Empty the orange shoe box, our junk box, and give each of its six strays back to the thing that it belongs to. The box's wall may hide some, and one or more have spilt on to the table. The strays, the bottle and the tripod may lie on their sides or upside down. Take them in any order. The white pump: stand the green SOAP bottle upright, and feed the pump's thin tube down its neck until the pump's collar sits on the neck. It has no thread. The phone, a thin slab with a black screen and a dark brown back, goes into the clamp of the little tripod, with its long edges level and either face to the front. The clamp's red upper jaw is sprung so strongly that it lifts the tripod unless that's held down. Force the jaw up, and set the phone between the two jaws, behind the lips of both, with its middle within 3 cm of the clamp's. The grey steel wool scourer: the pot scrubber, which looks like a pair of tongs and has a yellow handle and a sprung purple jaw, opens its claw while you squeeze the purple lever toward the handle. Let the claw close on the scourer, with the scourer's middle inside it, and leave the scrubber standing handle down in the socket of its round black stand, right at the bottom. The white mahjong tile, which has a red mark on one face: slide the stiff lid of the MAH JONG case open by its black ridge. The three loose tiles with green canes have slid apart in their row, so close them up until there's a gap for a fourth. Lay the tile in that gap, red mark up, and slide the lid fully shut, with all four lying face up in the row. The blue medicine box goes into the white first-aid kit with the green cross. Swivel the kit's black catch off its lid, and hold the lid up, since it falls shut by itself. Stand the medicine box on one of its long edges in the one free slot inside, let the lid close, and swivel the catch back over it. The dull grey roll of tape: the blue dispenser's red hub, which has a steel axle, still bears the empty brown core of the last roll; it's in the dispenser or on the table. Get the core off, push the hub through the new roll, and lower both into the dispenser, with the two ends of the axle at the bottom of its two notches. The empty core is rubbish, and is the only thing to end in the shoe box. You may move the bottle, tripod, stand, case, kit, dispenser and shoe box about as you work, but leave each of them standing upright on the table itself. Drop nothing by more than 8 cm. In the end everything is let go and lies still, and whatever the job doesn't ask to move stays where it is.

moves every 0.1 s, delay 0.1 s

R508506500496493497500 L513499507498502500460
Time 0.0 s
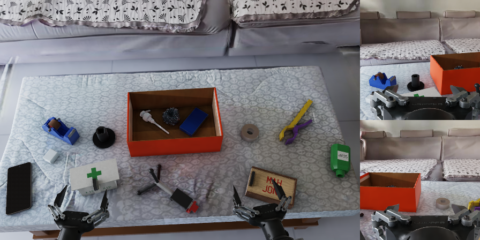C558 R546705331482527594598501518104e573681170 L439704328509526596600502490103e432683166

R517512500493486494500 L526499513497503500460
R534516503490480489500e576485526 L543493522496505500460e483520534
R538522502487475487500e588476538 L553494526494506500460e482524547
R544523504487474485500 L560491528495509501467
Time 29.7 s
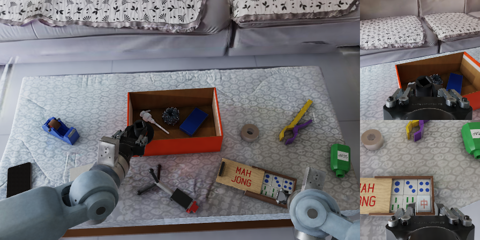C558 R577732328514590540595500468037e634640241 L473699368521551583597500475034e378645266

L531493489e517520509
L529492490
L530491491502499498490
L540491486502499498490
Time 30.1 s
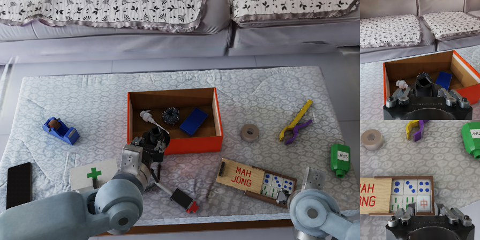C558 R577732328514590540595500468037e634640241 L485699364520551584597501477034e386652271

L528493489
L529493490
L530493490501499499490
L539494486501499498490e535524509
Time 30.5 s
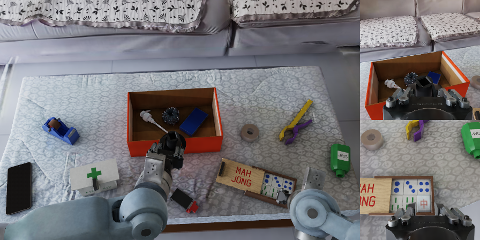C558 R577732328514590540595500468037e634640241 L497698359519551584598501478034e395658276

L526494491e525520503
L524502491500499499490
L525506492501497499490
L534511488
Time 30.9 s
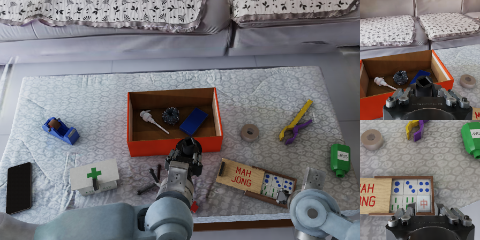C558 R577732328514590540595500468037e634640241 L508700355517550585598500480034e406666279

L521507493
L509514498e512518489
L504524501501498500490e508522483
L505536498
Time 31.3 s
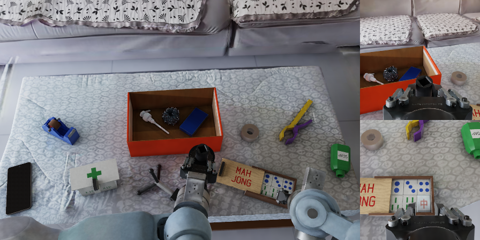C558 R577732328514590540595500468037e634640241 L515706352516550585598500481034e414672278

L505521500
Re501495503 L501520501
Re501495503 L502520502e503514486
L501524501501499499490e504516484
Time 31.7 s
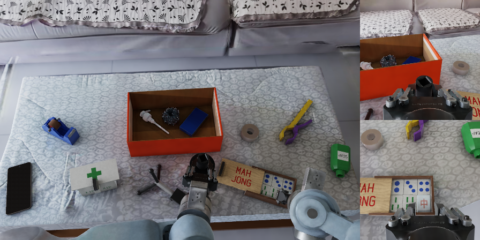C558 R577732328514590540595500467037e634639241 L516718352516550585598500482034e417677274

L500519501
L501506503
L501504503
L503504503
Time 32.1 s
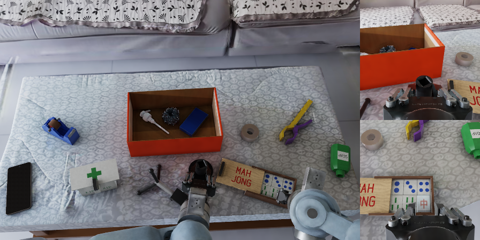C558 R577732328514590540595500468037e634639242 L516726351515551585599500483034e418681270

L502506502e502507492
L502503502e502507492
L501502502
L501500504
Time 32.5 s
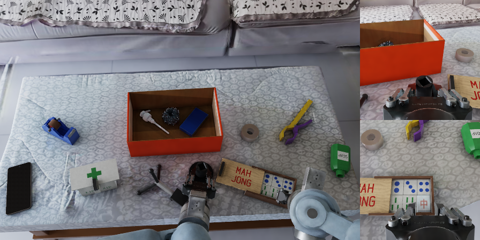C558 R577732328514590540595500468037e634639242 L516730351515551585598500483034e418683268

L502500504
L502501503
L502500501
hold
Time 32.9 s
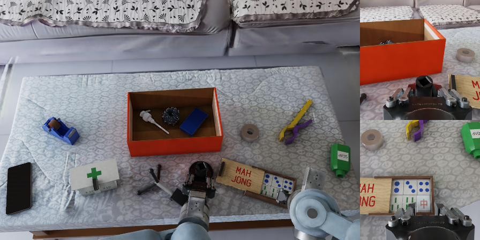C558 R577732328514590540595500468037e634639242 L516731352515550586599500483034e419684267

L501500500500500500518e501503496
L501500500500500500518e501503496
L501500500500500499516
L501495503501500499505
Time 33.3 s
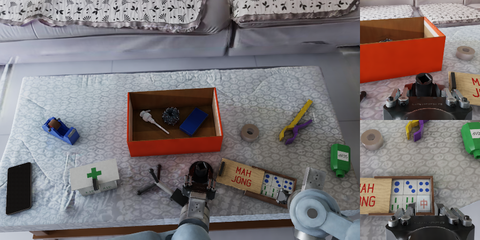C558 R577732328514590540595500468037e634638242 L516733351515550585599500483047e419685266

L501495503
L500496503
L500496503
L500495503
L501495503
L501496502
L500496502
L500495503
L501496502
L501496502
L500496502
L500496502
L501496502
L501496502
L500496502
L500496502
R500486500500499500500 L498489491
R500471500 L496483480
R501472505502485501500 L500476477498504500500
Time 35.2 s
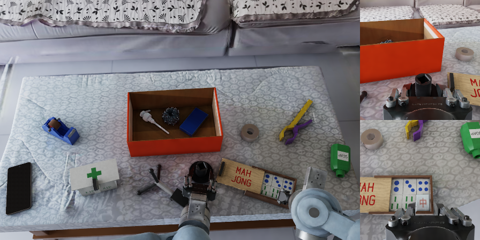C558 R578729327514591539595499468037e635636241 L516730349515550586599500483050e418685266

R501483506504472502500 L504472481496508500500
R509495501503469500540 L511466498496512499500e485491504
R508502499502469500540 L517468511494515499500e489487511
R510505499502469501540 L517476518493514499480
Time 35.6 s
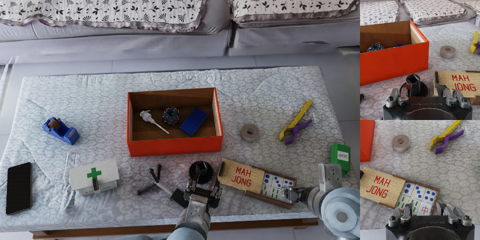C558 R577723330494588547600503507057e638622233 L521722342527557578595499469050e414682266

R511506500503469501537 L517481520493513499480
R512508500503470500525 L517498520491512499485
R511509500502470500514 L517508522491512498500e498472528
R511510502502470501500 L513511519493509498500e499473527
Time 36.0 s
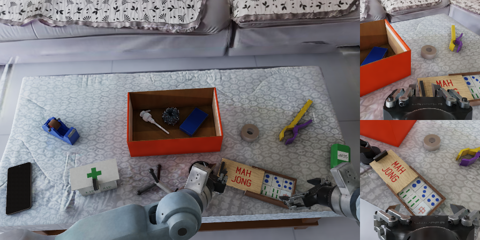C558 R578724330470586542585503553101e639616229 L531720347543566562586490450031e413675274

R510510505503470501500 L508507518495506499500
R510510507504470501500 L503503510497502500500
R510509507504470501500 L501497506
R509507507503477501500 L502495502e497484512
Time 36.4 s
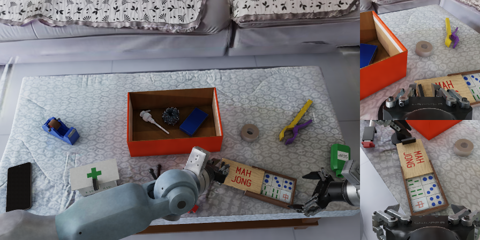C558 R580728329452583527551502586103e638622232 L533724352548569554582485445030e413669281

R508504508503483501500 L502495502e496480514
R505502506502492500500 L498495504
R503500505e499508501 L496498504
R500499502e499506498 L496498504
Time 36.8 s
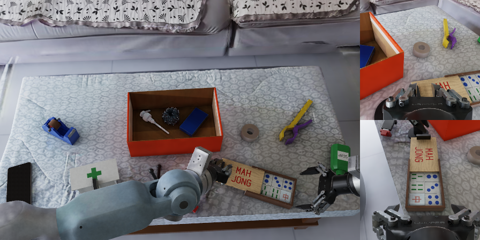C558 R583730331447582519533500595103e637628237 L535723351549569553582485445030e413665284

R498500500 L496497504
R498501500 L496497504
R498500500 L496497504
R498500500 L496497504
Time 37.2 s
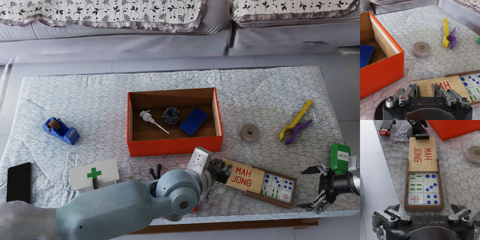C558 R583730331447582519533500594103e637629237 L535723351549569553582485445030e413665284

L496497503
L498498502
L500498501
L500498501
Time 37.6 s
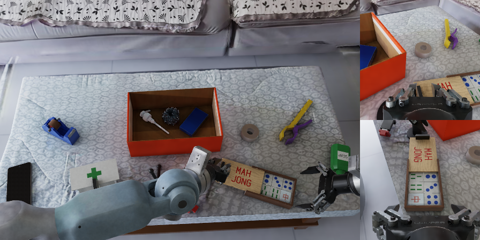C558 R583730331447582519533500594103e637630237 L534723352548569554582485445030e412665284

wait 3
R493509503 L500509501
R487519505 L500519500
R484523504 L498527499500501500500
R488524502 L500527498
R493515501 L499517499
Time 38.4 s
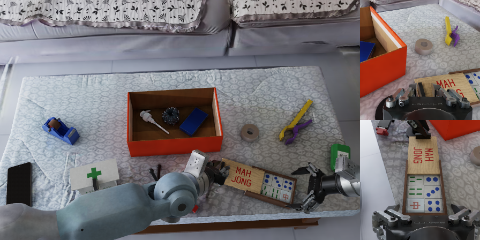C558 R577736333446582519533499595103e635634239 L534729352550568554582485444030e412666283

R498507499 L500509498
R502502500500500500460 L503502498500500500479e502495505
R502502500500500500460 L502501499500500500479e502495505
R502502500500500500460 L502500499500501501486
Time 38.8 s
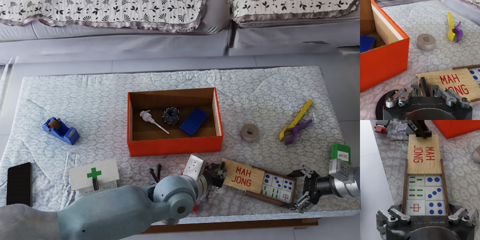C558 R576739334446582519533499595091e635637240 L533733352549568554582485445021e412666283

R502502499499500500460 L503499499500501500492
R502501499499500500460 L503499499500501500492
R502501499500500500460 L503499499500501500492
R502502499 L510499497
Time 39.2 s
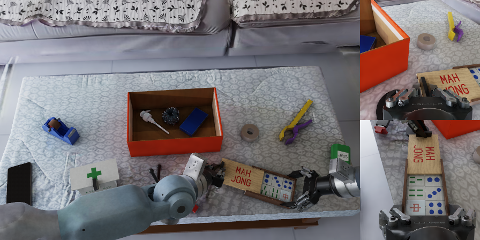C558 R576739334446582519532499595088e635637241 L533733352549569554582485445018e413665283

R502502499 L518499494
R502502498 L528499489
R501502498 L534499485
R501502498 L537499484
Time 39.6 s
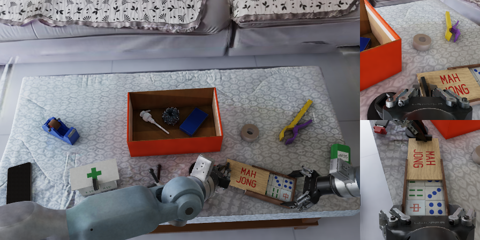C558 R576739334446582520533499594088e635637241 L538733351548569554582486445018e417667284

R501501498 L537499484
R501501498 L536499484
R501502498 L536499485
R501502498 L530499487
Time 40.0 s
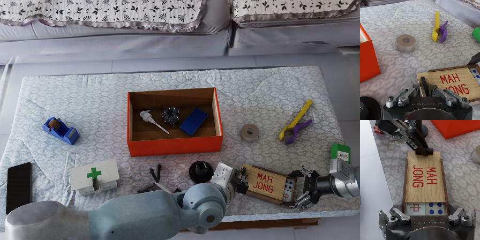C558 R576739334446582520533499594088e635637240 L550733347548569554582486445018e427669286

R501501498 L524499489
R501501498 L515499493
R501502498 L510499495
R499502497 L508499494
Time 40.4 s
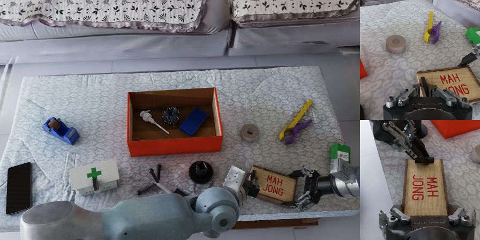C558 R576739334446582520533499594088e635637240 L556733345548569554582486445018e432671286

R499501497 L508499494
R499501498499499500516 L508499494500501499514
R499502498499499500516 L508499494500501499513
R499501498499500500514 L507500494500501499510
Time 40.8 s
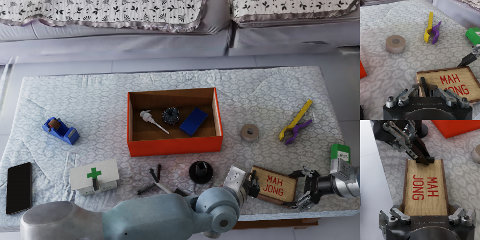C558 R576739334446582519532499595093e635637240 L556733345548569554582486445023e433671286

R501500500500501500505 L505500497
L504500497
L504499497
L504499497
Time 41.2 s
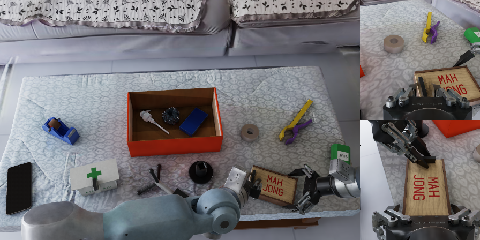C558 R576739334446582519533500594103e635637241 L557733344549568554582485445029e433671286

L504500497
L504500497
L504499497
L504499497
L504499497
L504499497
L504499497
L503500497
L503500498
L502500498
L502500498
L502500498
L502500498
L502500498
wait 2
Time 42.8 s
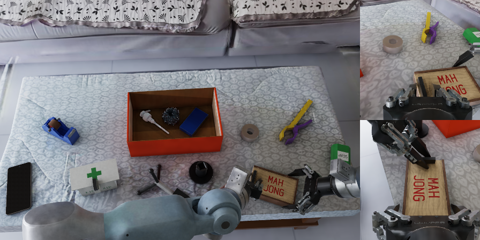C558 R576739334446582519533500594103e635636240 L558733344549568554582486444030e433671286

hold
R507489497 L499487499
R514478494 L498473499
R508463503502496496500 L478466502500495500500
R495453512503492493500 L455470505499491502500
R479448522505489492500 L442480503498489503500
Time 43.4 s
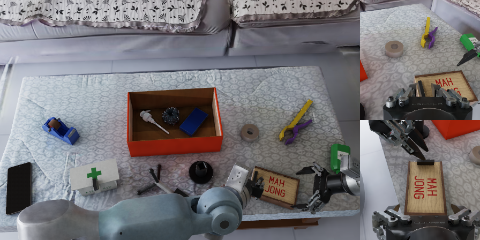C558 R580730333449584517529498596103e636632239 L553724342547569555584485447030e430670286

R474452525505488491500 L443481502499489502500
R466455528505487491466 L442483500499489502500
R465457530506487490466 L441483500498488502500
R463465532506487489474 L441483500498488502500
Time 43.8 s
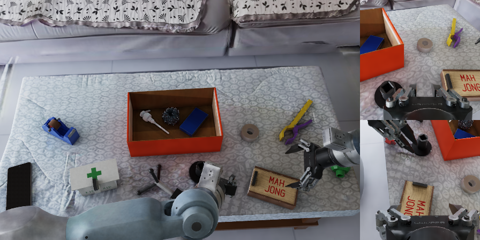C558 R570712342459590514512490599086e633634248 L531717340535573559591487461030e417669282

R462474531506486489491 L441483501499489502500
R460485530505486489500 L441484501499489502500
R463491532505487489500 L440486501499488502500
R463496532504487489500 L439490500498488502500
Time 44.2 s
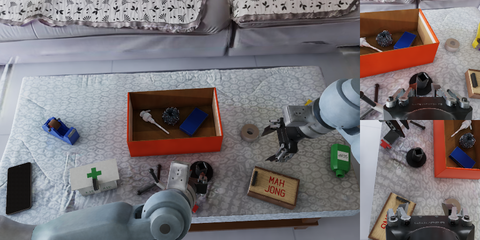C558 R555703354471595516490481598069e625638266 L509712339524575561596489476030e404666277

R465499532504486488500 L438494500498488503500
R464500531504486488500e468485546 L437498501499488503500
R464500531505487488500e467480544 L438502500499488503500
R467499533505487488500 L437505499498487503500
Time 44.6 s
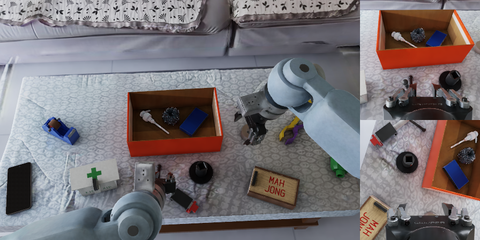C558 R540703366484597518467478592069e611636285 L486710337512578562599491492030e391662269

R466500532505487488500 L438505499498488503500
R467500532504488488500 L437506499498488503500
R466500531504487488500e454476534 L437506499498488503500
R467501532505487487500e452473530 L437506499498488503500
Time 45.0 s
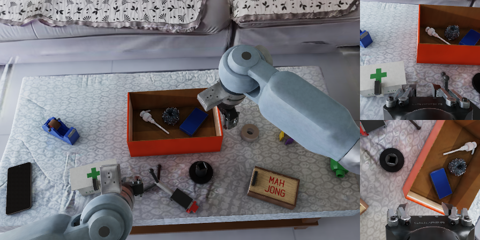C558 R525703378496597523446479581069e593631299 L463713335499580560600495508030e380657259

R471502533505488486500 L437505499498487503500
R473516528505488488500 L448504499499490503500
R477529525505488488500 L460502500500492503500
R489546513503491490500e468509508 L477500501500495502500e492486496
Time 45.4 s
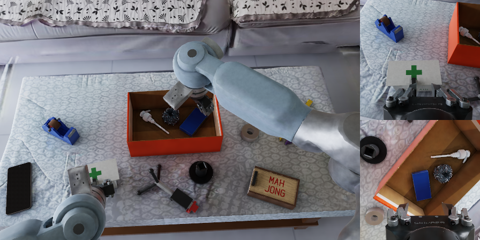C558 R512706390508594532428483567069e575626308 L443716333489582557598498522030e372650250

R496556504502493492500e478516503 L487499502e495488501
R505548500501495494500 L492498503
R502537498500496496500 L492499502
R500517500 L492498502
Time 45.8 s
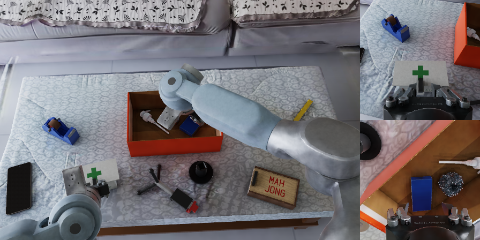C558 R509724392513592536420489559069e566631309 L440716333487582556597498524030e371648250

R500507499 L492498502
L492498502
L492499502
L492499502
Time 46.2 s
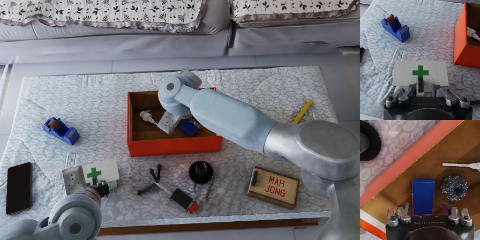C558 R510727392514592536419490558069e565632309 L440716333487582556597499524030e371648250

L495499502
L495499502
L495499502
L495498501
L496498501
L496498501
L496499501
L496499501
L497499501
L496499501
L496499501
L496499501
L496499501
R503513504 L497507501
R507526507 L498516501
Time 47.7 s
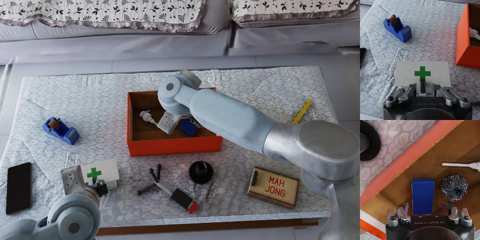C558 R509728393514592537419489558069e564633309 L439716334486581556597499525030e371648250

R509531507 L499523499
R509527508 L502523499
R505515505 L503515499
R504507502 L502507499
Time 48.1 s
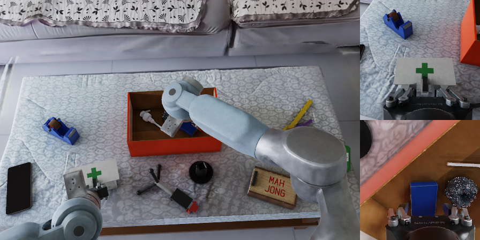C558 R511738396514592536419489558069e561638308 L438723334486581556597499526030e371649249

R502501501500501500460 L503502500500501500470
R501501500500500500460 L503501500500501500470
R501501499500500500460 L503501499500500499480
R500501499500500500460 L502501499500500499491
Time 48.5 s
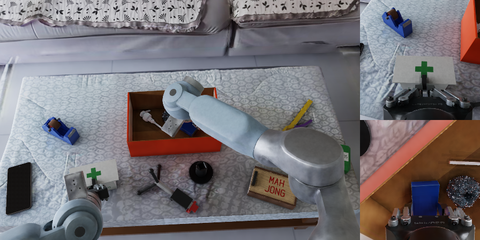C558 R512738396514592537420489558050e561638308 L438724334486581556597499525009e371649249

R501501499500500500460 L502501500500500500491e500497503
R501501499500500500460 L502501500499500500491e500497504
L501503499499508500491
L501505499500515500491
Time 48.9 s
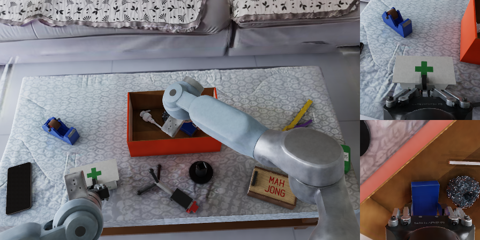C558 R512738396514592537420489559050e561638308 L439724334488581557597499523010e371648249

L497505498500520501491
L497504496499525501491
L497504495498527501491
L496504496498526501491
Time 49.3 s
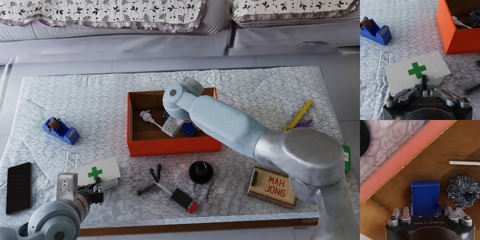C558 R512738396514592537420489559050e561638308 L440724335507581559600499490010e365639241

L495504497499527501491
Re499506498 L494504498499527501491
Re499506498 L493504498499526501491
L493504499499525501491
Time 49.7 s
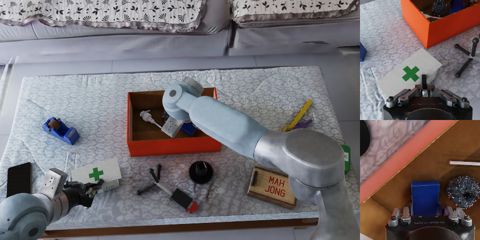C558 R512738396514592537419489558050e561639308 L441724334530581551587499450010e362631234

L493504499499525501491
L492504500499526501491
L492504501499526501491
L494504503500526501491
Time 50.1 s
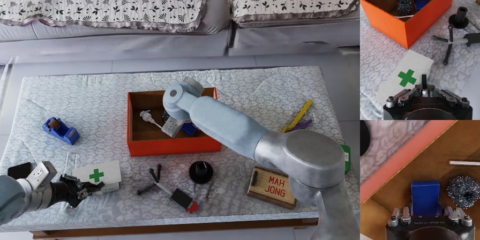C558 R512738396514592537420489558050e561640308 L441724333548581535560499420010e362629236

L496504504500526501491
L496504504500526501491
L496502504500520501491
L496500504500513501491
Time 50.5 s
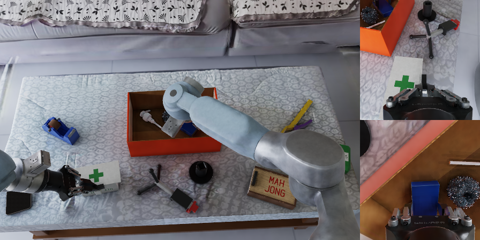C558 R512738396514592537420489558050e561640308 L440724333557581514526499403010e364630244

L497500503500507501491
L500501503
L502501502500501500515
L503501501500501500515
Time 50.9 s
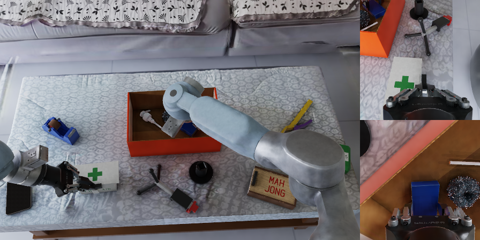C558 R512738396514592537420489558050e561640308 L439724333557581509517499401010e365631247

L503500501500500500513
L503500501
L503500501
L503500500
